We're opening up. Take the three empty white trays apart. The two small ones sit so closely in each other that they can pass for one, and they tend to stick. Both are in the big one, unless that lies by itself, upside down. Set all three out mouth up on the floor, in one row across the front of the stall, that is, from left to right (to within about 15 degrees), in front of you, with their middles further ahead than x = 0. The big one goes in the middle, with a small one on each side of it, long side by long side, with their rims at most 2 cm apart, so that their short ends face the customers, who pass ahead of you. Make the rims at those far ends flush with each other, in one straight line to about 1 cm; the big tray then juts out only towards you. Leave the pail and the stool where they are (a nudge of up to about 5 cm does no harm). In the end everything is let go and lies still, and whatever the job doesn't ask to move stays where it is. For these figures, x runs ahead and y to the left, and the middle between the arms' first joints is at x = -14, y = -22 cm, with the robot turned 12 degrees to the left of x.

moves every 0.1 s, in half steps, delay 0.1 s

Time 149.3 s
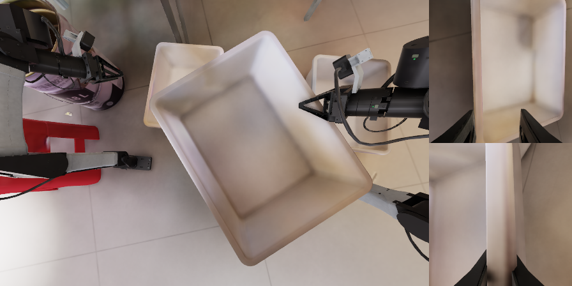C583 R554597290436571528575550544016 L406613324549582531587451493040

R553536541490534496490
R559536543491538495490
R567538544490542496490
R553536535490534496490
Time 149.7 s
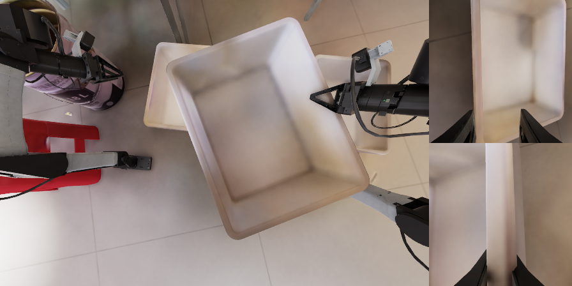C583 R563598296442571539581550529016 L406613324549582531587451493040

R560540541491538493490
R565544543491542495490
R554542536490534496490
R556552542491534493490
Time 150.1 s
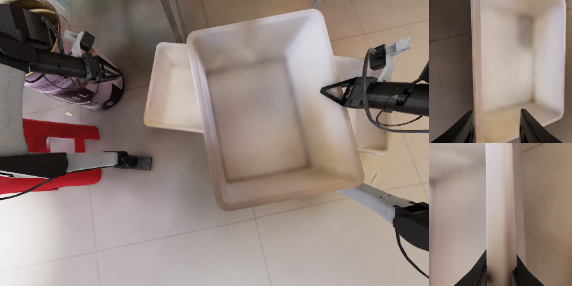C583 R573600301449571549585551514016 L406613324549582531587451493040

R556562548491534495490
R551562542490530496490
R551576540489528494490
R544586540491524495490
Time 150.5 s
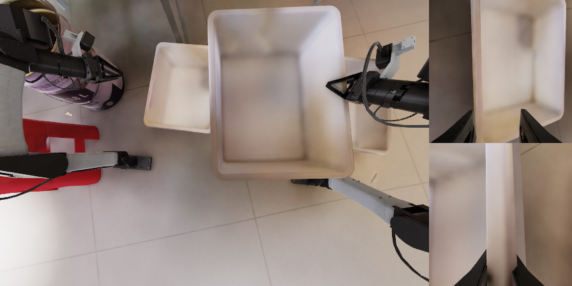C583 R580605308457571555586551501016 L406613324549582531587451493040

R539590538491520495490
R535600527489518494490
R527604519491514493490
R523604514491512495490
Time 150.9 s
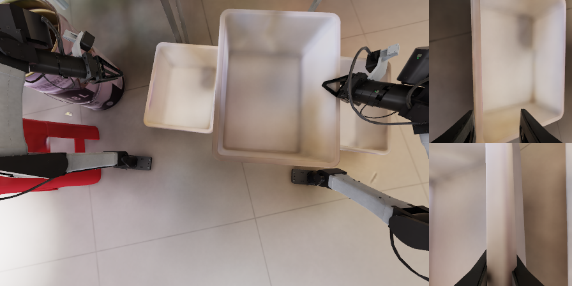C583 R585616313461572558586551494016 L406613324549582531587451493040

R520602507491510495490
R517592504493508494490
R515582500493508494490
R514566498494508496490
